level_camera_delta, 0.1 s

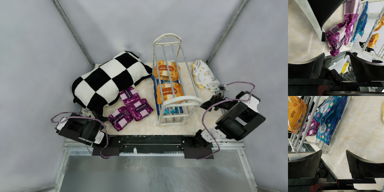R 375 712 337, -68 44 59, 72 54 44, 90. L -293 764 229, 59 56 58, 49 -82 30, 90. Camera 856, -3 87 49, 100 4 0

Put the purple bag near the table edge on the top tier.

R507489510513497498501 L500500500500500500501
